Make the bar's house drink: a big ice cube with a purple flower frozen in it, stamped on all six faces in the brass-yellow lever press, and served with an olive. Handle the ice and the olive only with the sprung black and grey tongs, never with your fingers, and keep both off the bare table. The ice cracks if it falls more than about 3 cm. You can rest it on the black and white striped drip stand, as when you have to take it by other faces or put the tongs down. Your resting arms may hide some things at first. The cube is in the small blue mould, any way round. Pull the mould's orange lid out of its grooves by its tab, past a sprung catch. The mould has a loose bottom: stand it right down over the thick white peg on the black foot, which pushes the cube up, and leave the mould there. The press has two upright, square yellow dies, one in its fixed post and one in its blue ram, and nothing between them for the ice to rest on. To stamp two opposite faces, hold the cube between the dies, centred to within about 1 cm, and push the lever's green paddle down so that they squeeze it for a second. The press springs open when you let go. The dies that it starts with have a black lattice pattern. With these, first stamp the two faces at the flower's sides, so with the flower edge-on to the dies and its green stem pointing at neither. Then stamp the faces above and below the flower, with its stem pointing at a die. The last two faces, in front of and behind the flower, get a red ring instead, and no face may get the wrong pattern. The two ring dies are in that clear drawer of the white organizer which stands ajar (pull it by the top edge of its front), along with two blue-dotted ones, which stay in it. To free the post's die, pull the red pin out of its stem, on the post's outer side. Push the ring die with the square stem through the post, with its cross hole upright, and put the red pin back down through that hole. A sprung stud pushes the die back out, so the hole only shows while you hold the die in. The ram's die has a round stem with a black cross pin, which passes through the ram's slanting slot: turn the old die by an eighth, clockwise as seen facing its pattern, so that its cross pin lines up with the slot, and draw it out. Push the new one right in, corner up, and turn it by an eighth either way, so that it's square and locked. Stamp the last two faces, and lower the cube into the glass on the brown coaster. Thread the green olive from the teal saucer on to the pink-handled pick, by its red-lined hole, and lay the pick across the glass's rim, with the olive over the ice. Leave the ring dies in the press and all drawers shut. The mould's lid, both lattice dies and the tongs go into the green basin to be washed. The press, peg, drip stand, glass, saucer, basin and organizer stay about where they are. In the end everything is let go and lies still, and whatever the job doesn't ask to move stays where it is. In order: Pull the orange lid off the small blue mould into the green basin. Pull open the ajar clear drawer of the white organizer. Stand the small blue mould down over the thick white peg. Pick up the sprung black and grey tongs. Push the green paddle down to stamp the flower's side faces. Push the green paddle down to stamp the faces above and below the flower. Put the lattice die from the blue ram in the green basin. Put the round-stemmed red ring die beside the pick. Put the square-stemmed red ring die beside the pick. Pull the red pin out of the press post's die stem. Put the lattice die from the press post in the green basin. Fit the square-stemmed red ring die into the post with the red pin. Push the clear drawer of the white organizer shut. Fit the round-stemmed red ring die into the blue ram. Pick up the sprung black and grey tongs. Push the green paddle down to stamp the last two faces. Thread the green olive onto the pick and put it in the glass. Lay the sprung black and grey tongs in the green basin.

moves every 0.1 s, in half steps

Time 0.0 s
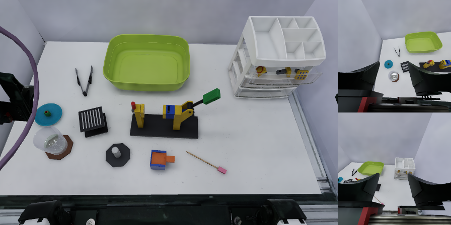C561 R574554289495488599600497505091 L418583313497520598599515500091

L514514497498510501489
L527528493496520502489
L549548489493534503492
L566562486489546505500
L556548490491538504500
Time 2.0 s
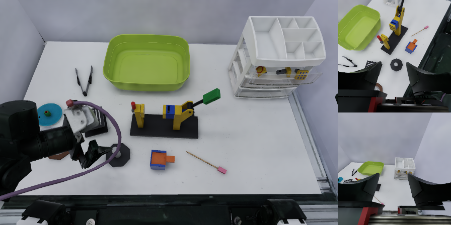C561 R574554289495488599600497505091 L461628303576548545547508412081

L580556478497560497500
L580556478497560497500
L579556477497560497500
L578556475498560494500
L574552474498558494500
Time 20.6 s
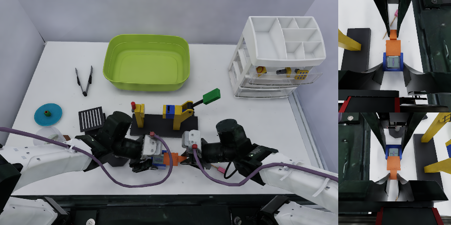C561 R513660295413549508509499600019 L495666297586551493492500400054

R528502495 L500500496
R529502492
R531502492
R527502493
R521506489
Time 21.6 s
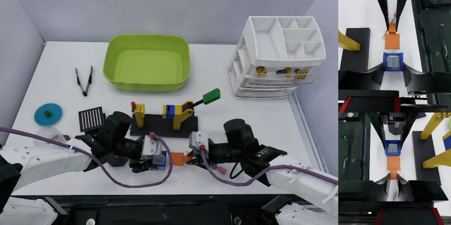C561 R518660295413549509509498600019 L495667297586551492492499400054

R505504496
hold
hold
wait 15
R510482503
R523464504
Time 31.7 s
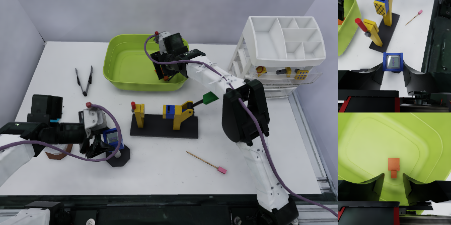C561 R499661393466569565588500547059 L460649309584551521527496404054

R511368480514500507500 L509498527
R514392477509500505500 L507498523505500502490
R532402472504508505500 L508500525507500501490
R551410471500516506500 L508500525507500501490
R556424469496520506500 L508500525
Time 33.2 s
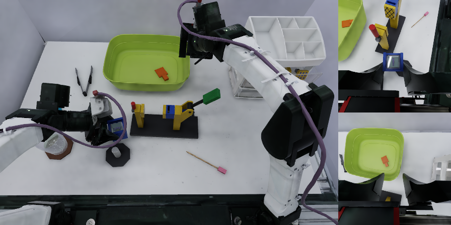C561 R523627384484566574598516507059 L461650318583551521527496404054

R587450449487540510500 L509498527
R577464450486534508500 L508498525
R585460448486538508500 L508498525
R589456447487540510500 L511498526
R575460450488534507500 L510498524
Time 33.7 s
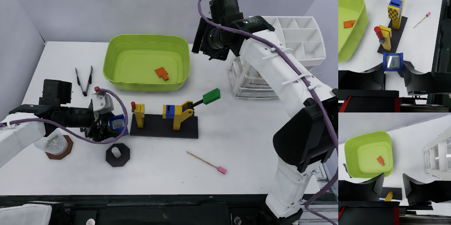C561 R535622379495570571596522485059 L462650322583551521527496404054

R580450448489538509500 L511498526
R584442447489540511500 L509498527
R571444452492534507500 L507498523
R580438448493538509500 L508498525
R585436444493540509500 L511500526
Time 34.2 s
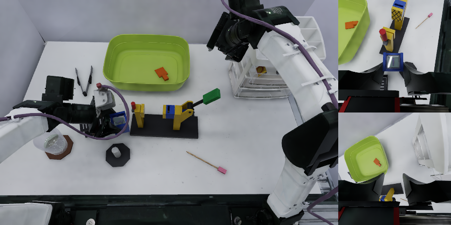C561 R546617375504575566590526465059 L463650325583551521527496404054

R572446449492534507500 L510498524
R581446445490538508500 L510500524
R584448442489540511500 L510502524
R570458444490534508500 L508502520
R577458441489538509500 L508506519
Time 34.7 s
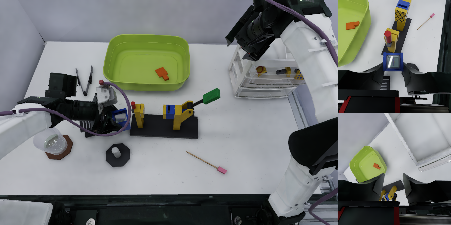C561 R559611370513578561578530445059 L463651327583551521527496404054

R580458435489540509500 L507508512
R565460443490532506500 L506506510
R575468440488536507500 L506512509
R581474435484540509500 L507518506
R563482442485532506500 L506518504
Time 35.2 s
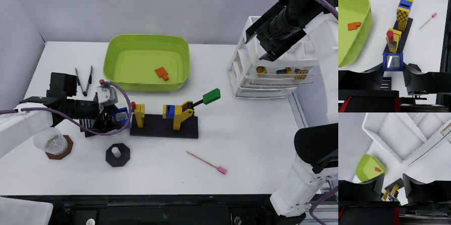C561 R572604365519581555562533429059 L464652329583550522527498404054

R573486440484536509500 L504530500
R575500440482538509500 L505542496
R560506446482530509500 L504540494
R568508444485536510500 L505548491
R570510444486538512500 L504548494
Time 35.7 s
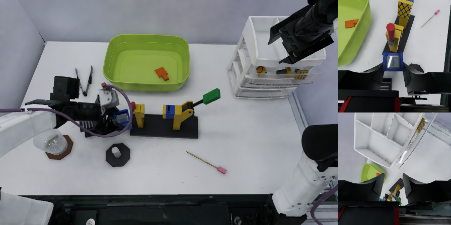C561 R585602359525585547544533416059 L464656330583550522527498404054

R553508450489530511500 L504542494
R559518444486532512500 L504544494
R558528440484534515500 L504542494
R545526441486528512500 L505534496
R548534437484530515500 L503532492
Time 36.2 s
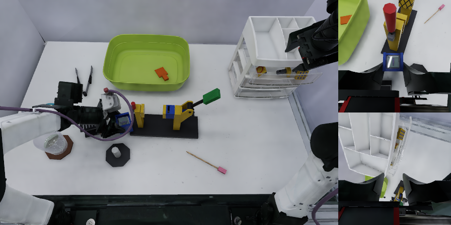C561 R598608355529589536523530407059 L464662330583551522527498404054

R543536442484528515500 L505528491
R540538445484526515500 L505524491
R535540458487522512500 L505522491
R524538469489518511500 L504522490
R515534479491514510500 L504522488
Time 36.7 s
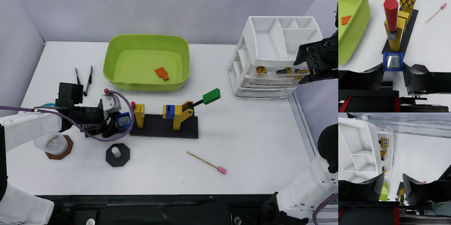C561 R606616349528593524507523403059 L464663331584550523527499404054

R511526485494512507500 L503522486
R507520486494508507500 L503522486
R500526489493504505500 L502522484
R497526493493502505500 L502522484
R494530496493500505500 L500520485495500504490
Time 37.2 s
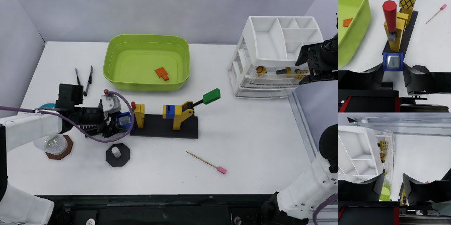C561 R607617350528593524503525403059 L464663331585548524526501404054

R493530499491500504500 L498520484491500506490
R491532499491500504500 L498522484491500506490
R491532499491500504500 L496522484490500506490
R494526496493500503500 L496520484491500506490
R493520492493498503500 L496520484491498506490
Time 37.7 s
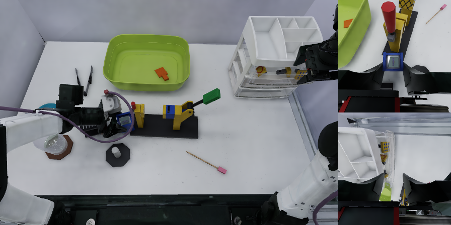C561 R608619352528593524501525403059 L465663331585548524526502404054

R491518489491498504500 L496520484491498506490
R490520487491498504500 L496520484491498506490
R490520487491498504500 L496520484490498506490
R490518485491498504500 L496520484490498506490
R490516487491498504500 L496520484490498506490
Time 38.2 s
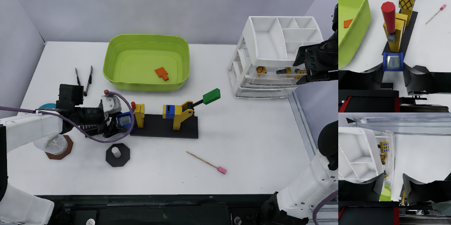C561 R608620352528593523501524403059 L465663331585547524526502403054

R492512486493498503500 L496522484490498506490
R494508490494498502500 L496520484490498506490
R495508489 L496520484490498506490
R496502491 L494520485490498506490
R498498494 L494520485490498506490
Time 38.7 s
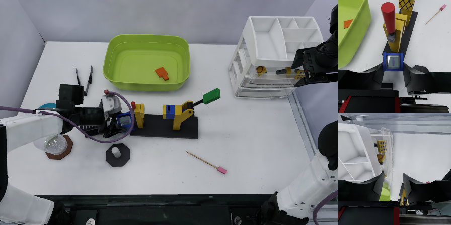C561 R607622351526594521501521402059 L465663331585547524526502403054

R498496496 L496520484490498506490
R499496498 L494520485490498506490
R500496500 L494520485490498506490
R501496502 L494520485490498506490
R501496502 L494520485490498506490
R501496502 L494520485490498506490
R501496502 L494520485490498506490
R501496502 L494520485490498506490
R501496502 L496520484490498506490
R501496502 L494520485490498506490
R501496502 L494520485490498506490
R501496502 L494520485490498506490
R501496502 L494520485490498506490
R503504507 L494520485490498506523
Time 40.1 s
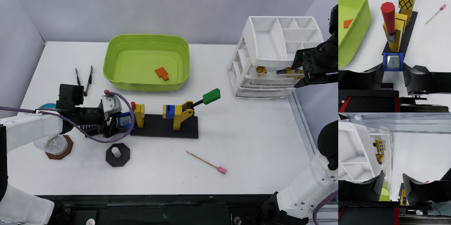C561 R607622351526594520502520402059 L465663331585547524526502403054

R503514514 L494520485490498506523
R503522518502496499500 L496520484490498506523
R505532522 L497506493
R505542522 L486476503
R504546520 L478458505
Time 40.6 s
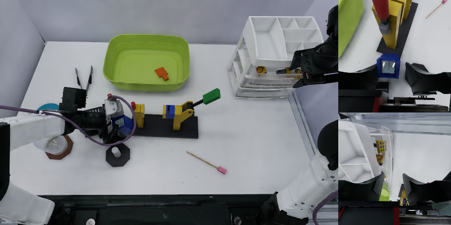C561 R607624352526594521503521402059 L464668327582553520527496404076

R503544518 L467438503505500496500
R502542514 L461416505509498494500
R505532502 L459404506510496494500
R509522490 L467400503512496493500
R509508475 L488416496510486492500
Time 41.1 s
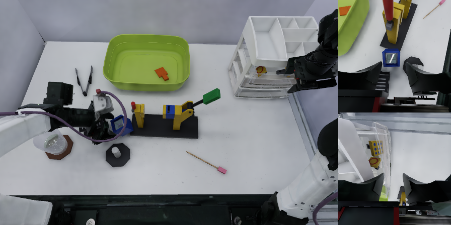C561 R607632352525595518504518402059 L457659326580555523530496405076

R510494461506502500500 L504432494509474490500
R509486436508502499500 L512446493507462491500
R512484417506502500500 L512458497506452493500
R513488409 L510460513509454494500
R513486415 L504460526511458495500
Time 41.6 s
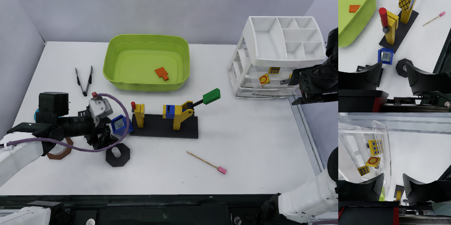C561 R607631339525595520503520402059 L458654320575555538547496412076

R511492437 L500464532513466495500
R511498448 L500468532511476495500
R511502457 L499472529510486494500
R509506459 L500470528513492495500
R510504461 L502468525515494494500
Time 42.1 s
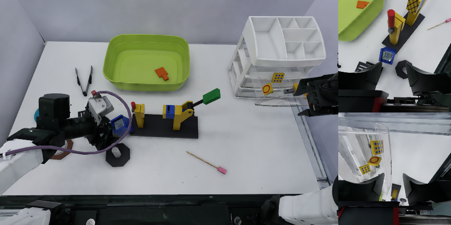C561 R607630329525594521504521402059 L458653320570556545557495418076

R510504470 L502470525515496494500
R509504475 L501472523515496494500
R508504477 L500476517511498495500
R509504475 L502484510507500497500
R509504475 L502492504
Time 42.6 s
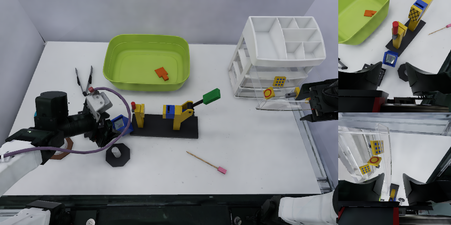C561 R608630325525594521504521402059 L458650323570551549558499419076

R509504475
R510504481
R507504486
R507504491
R506506493
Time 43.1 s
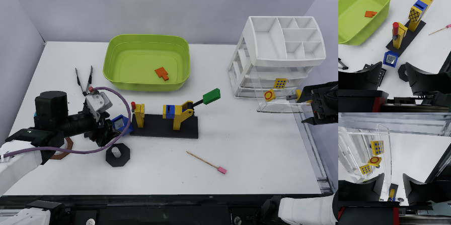C561 R608629324525594522504521402059 L458650324570551549558499419076

R508506493
R506506493
R506504493
R505502496
R504502498
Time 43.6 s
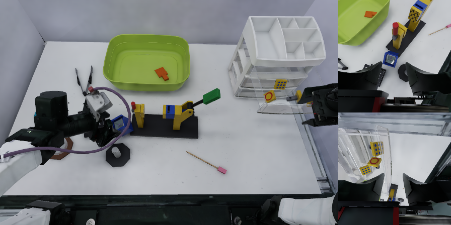C561 R608630323525594522503521402059 L459649324571551549558499418076

hold
hold
hold
hold
L493506505497508503500
L489510511496516506500
